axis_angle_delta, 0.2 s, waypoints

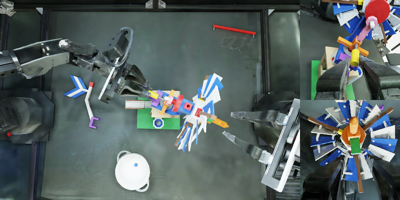R -12 -160 325, 31 68 -67, -91 42 1, 32. L 70 13 214, -37 -88 -30, -85 19 49, 14. Camera 2 -4 694, 9 2 -100, 1 -100 -2

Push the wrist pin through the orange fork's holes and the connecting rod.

right rotation: -0.82 -0.54 0.21 0.1; gripper: 3.2
left position: -0.2 -0.2 0.1; rotation: -0.59 -0.56 -0.58 0.6; gripper: 0.0
